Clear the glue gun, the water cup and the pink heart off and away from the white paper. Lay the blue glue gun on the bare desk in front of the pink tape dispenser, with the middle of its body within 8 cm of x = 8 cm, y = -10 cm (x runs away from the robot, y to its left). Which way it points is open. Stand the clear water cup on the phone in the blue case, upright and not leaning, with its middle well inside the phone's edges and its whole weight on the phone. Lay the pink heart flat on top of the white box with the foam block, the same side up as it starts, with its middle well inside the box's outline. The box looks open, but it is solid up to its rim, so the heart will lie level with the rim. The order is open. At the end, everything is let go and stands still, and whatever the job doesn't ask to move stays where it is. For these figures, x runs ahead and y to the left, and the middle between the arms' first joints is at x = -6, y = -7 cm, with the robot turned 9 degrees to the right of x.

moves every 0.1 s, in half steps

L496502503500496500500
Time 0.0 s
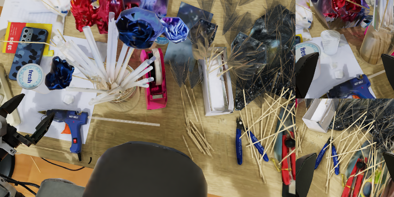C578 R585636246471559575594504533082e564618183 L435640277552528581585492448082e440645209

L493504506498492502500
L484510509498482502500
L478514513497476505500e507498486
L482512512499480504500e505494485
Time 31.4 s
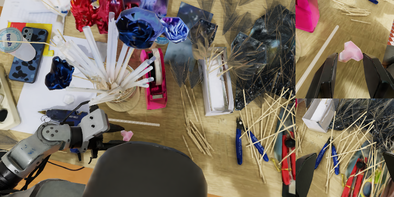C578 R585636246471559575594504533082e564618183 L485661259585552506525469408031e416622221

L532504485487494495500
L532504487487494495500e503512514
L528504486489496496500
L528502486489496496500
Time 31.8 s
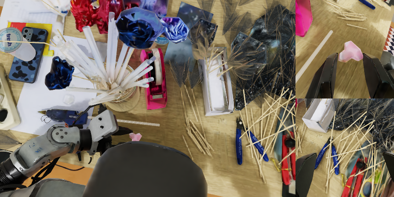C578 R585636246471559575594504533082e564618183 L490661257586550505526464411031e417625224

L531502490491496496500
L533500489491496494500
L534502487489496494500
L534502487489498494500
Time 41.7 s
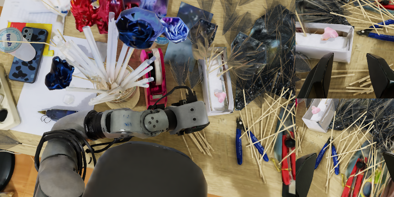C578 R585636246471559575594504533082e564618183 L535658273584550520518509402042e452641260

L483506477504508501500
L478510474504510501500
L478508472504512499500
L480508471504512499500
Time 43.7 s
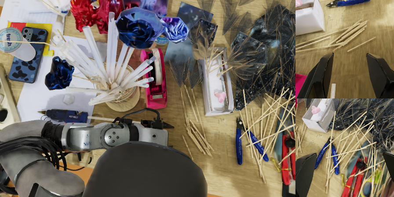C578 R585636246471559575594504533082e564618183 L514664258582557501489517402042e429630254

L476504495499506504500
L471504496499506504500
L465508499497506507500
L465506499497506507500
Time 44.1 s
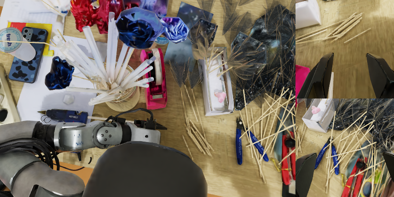C578 R585636246471559575594504533082e564618183 L509664257581559497484516402042e426626252

L467506498497506507500
L463508499498506509500
L473506499499504504500
L472508502499504504500
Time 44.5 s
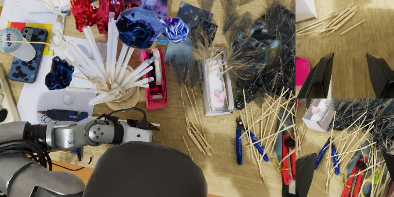C578 R585636246471559575594504533082e564618183 L504665257579561493480515403042e423622251

L469508500499506506500
L464510501498506509500
L463508499498506509500
L462510502498506509500
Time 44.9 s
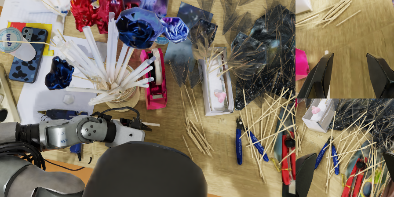C578 R585636246471559575594504533082e564618183 L499666256576564490476513404042e421618249

L462508502499506506500
L467508500499504506500
L467508500497504507500
L464508503497502507500
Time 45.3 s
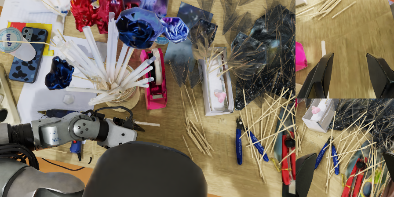C578 R585636246471559575594504533082e564618183 L493667256573567486471512405042e419613248

L460508504498502509500
L460506504500502508500
L462506504499504506500
L460508504497502507500
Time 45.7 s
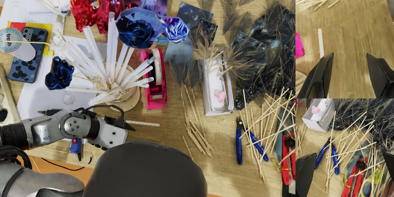C578 R585636246471559575594504533082e564618183 L487667256571569484468510406042e418608246

L466508505497502507500
L467506507497500507500
L465504509497498507500
L459504510497496507500
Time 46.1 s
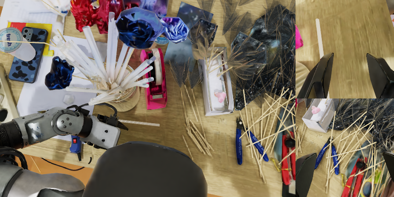C578 R585636246471559575594504533082e564618183 L482668257568571482466509406042e418605245

L459504510497494507500
L459504510497494507500
L461504510497494507500
L465504509497494505500
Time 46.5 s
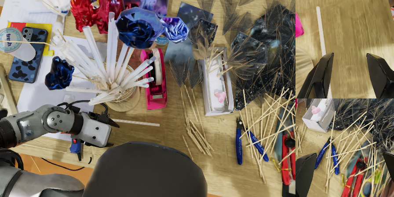C578 R585636246471559575594504533082e564618183 L477668259567572483467509406042e418602244

L465504509497494505507
L461502510497492505507
L457502511495492507500
L457502511495492507500
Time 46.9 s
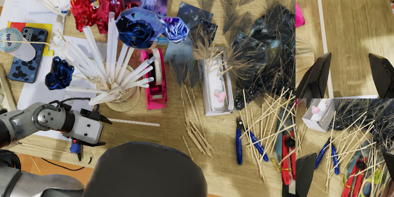C578 R585636246471559575594504533082e564618183 L471668261566573484469507405048e418599244

L458502513495490507500
L458502513497490507500
L462502512497492505500
L462502512497492505500
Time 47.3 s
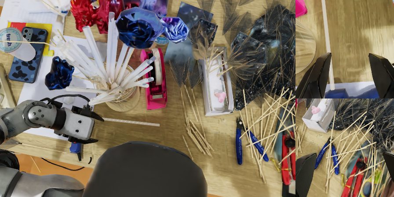C578 R585636246471559575594504533082e564618183 L466668262566574485472506404048e418598243

L460504512497490507500
L456502513497490507500
L456502513495490507500
L454502513497490507500
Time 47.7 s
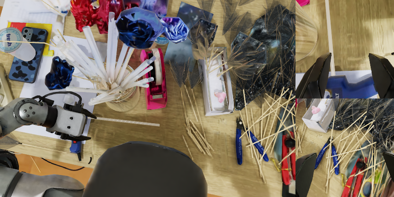C578 R585636246471559575594504533082e564618183 L461667264565575486474505403048e418597243

L454502513498490509500
L457502511498492509500
L458500513497492507507
L456500513497490507507
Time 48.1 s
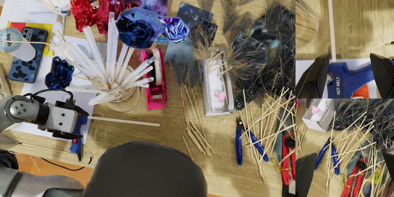C578 R585636246471559575594504533082e564618183 L456667266564576488477504403053e418597243

L454500513497490507500
L456502513497490507500
L456502513497490507500
L458502513497490507500
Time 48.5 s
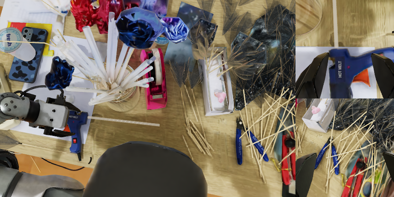C578 R585636246471559575594504533082e564618183 L451667268563577489479502402055e418597243

L461500510497492507500
L463500509499492506500
L465500509499492506500
L465500509499492506500
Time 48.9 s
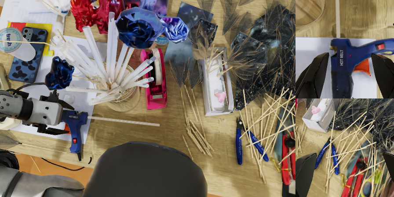C578 R585636246471559575594504533082e564618183 L447667269562578490482502402055e418598243

L467500509497492507500
L469500508497492507500
L471500508499492506500
L471500508499494506500
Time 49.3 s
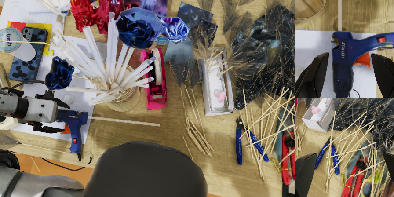C578 R585636246471559575594504533082e564618183 L444667270561578490483500401055e418599243

L473500506499494506500
L473500506499494506500
L475498507501494506500
L475500507499492506500
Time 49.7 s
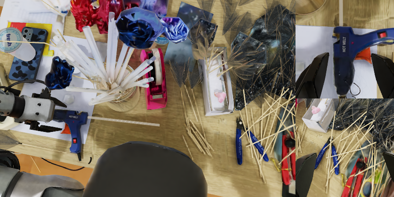C578 R585636246471559575594504533082e564618183 L442667271561579491484500401055e418599243

L476500505499494504500
L475500505499494504500
L475498507499494506500
L473498507499492506500
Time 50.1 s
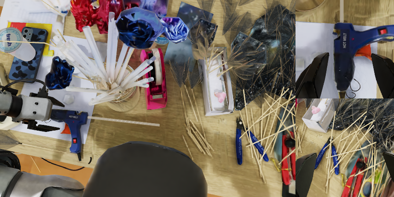C578 R585636246471559575594504533082e564618183 L440667271561579490485500401055e418600243

L473498507499492506500
L473498507501492506500
L476498505501494506500
L480500504499496504500
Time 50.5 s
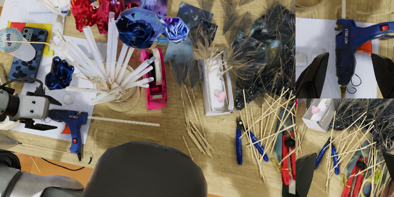C578 R585636246471559575594504533082e564618183 L439667272560579491486500401055e417601243

L482500504499496504500
L485498505501496504500
L485498505501494506500
L485498505501494506500
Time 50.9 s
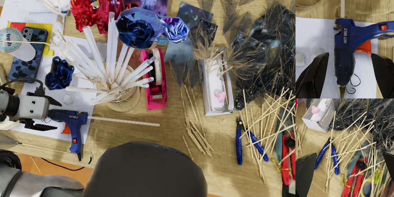C578 R585636246471559575594504533082e564618183 L439668272561579491486499401055e417601243

L484498503501496506500
L482498504499496506500
L482498504499496506500
L482498504501496506500
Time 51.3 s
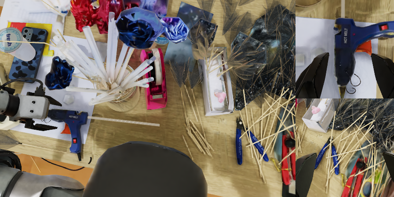C578 R585636246471559575594504533082e564618183 L439668272560579491486499401055e417601243

L484498503501496506500
L484498503501496506500
L484498503501496506500
L482498504499496506500
L482504504499496506500
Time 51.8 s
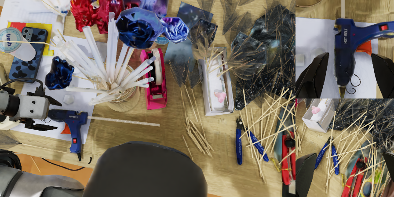C578 R585636246471559575594504533082e564618183 L439668272561579491486499401055e417602243

L481510506499496506500
L481520508501496506500
L480526510501494506500
L479526508501494506500
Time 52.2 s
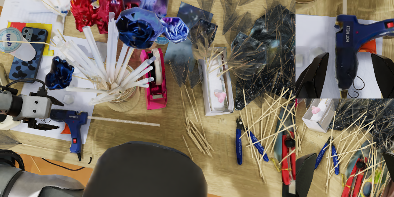C578 R585636246471559575594504533082e564618183 L439671273561578491487499401055e417605244

L479524508500496508500
L479522506500496508500
L478522504500496508500
L478514502502496508500
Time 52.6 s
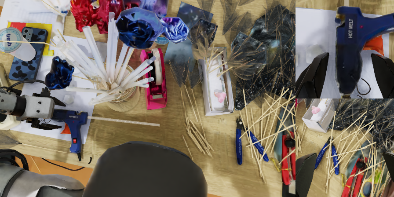C578 R585636246471559575594504533082e564618183 L439676273561579491487499401055e417610244

L480512504501496506500
L482512504501496506500
L480512504501496506500
L480506504501496506500
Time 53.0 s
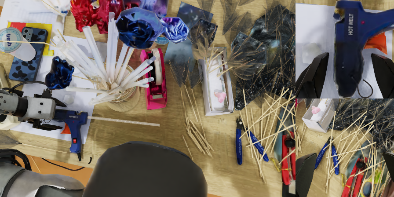C578 R585636246471559575594504533082e564618183 L438678273561579491487499401055e417612244

L482504504501496506500
L482500504501496506461
L484500501501496506461
L484498501499496504475
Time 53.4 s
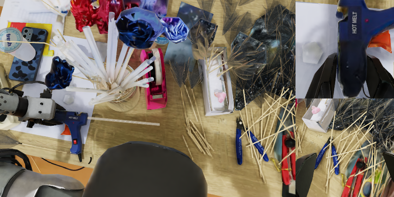C578 R585636246471559575594504533082e564618183 L438678273560579491487499401031e417612244

L484498501499496504485
L482498502499496506485
L482500504501496506485
L484494501501496506490
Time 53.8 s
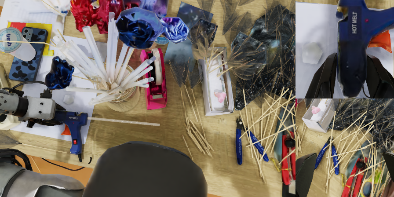C578 R585636246471559575594504533082e564618183 L438678273560579491487499401032e417612244

L482488502501496506490
L484476501499496504490
L485468505501494504490
L487474505501494504490
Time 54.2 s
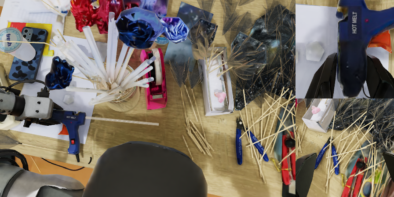C578 R585636246471559575594504533082e564618183 L437675273559580491487499401032e417609244

L488480502
L489482506
L485484507501494504490
L485490505501496504490
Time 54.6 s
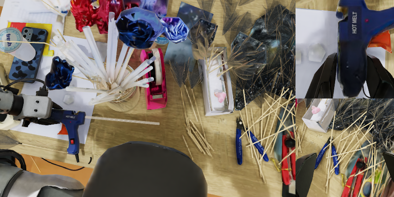C578 R585636246471559575594504533082e564618183 L438673273560580491487498401032e417607244

L485494505
L485496505
L485496505503496504490
L487496505503496504490
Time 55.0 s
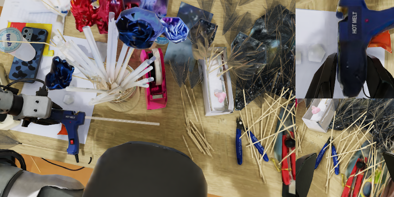C578 R585636246471559575594504533082e564618183 L438673273560580490486498401032e417607244

L487496505503496504490
L487496505501494504490
L486496503501496504490
L484496503501496504490
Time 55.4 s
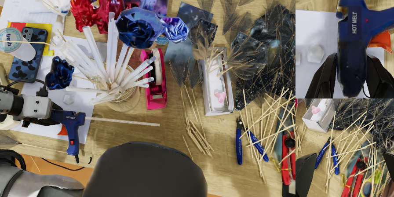C578 R585636246471559575594504533082e564618183 L438673273560579490486498401032e417607244

L485496505501496504490
L485496505501494504490
L485496507503494504490
L485496507503494504490
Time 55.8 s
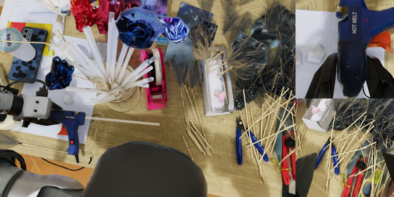C578 R585636246471559575594504533082e564618183 L438673273560579490487498401032e417607244

L485496505501496506490
L494494501501496504490
L501496496
L508496488501500506490
L511498485501500506490
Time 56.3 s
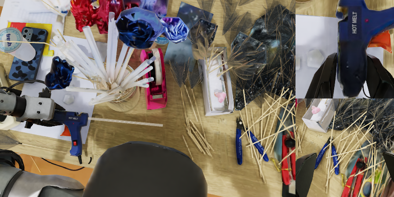C578 R585636246471559575594504533082e564618183 L441672272560579491486499401032e417604243

L514498481
L516500480499500504490
L515500483
L513500483499500504490
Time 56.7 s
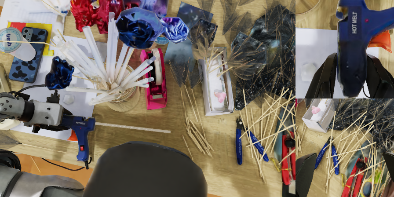C578 R585636246471559575594504533082e564618183 L446672269560579490484499401032e417601243

L513500483
L515500483499500506490
L514502481499502506490
L514502481
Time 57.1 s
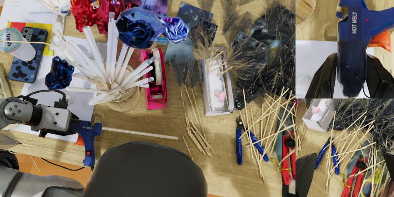C578 R585636246471559575594504533082e564618183 L451672266559580489483499402032e418598243

L515502483
L508500488499500504490
L510500488
L512500487501500504490
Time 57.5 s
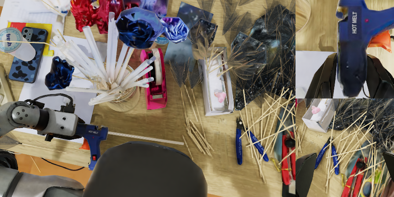C578 R585636246471559575594504533082e564618183 L455672263559580488481499402032e418596243

L517500484499502504490
L517502484
L517502484499502506490
L517502484
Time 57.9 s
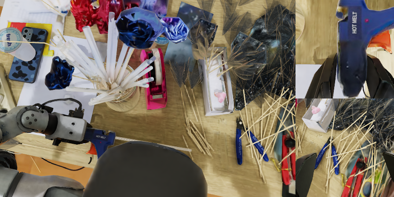C578 R585636246471559575594504533082e564618183 L460671260559580487479499402032e419595243

L514502487
L515502491501500504490
L517502493
L521502492501502504490
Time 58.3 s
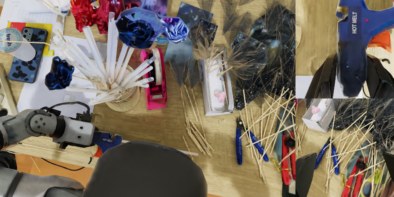C578 R585636246471559575594504533082e564618183 L464671258558580487478499402032e419595243

L524502489
L525502491
L525504491
L513504493
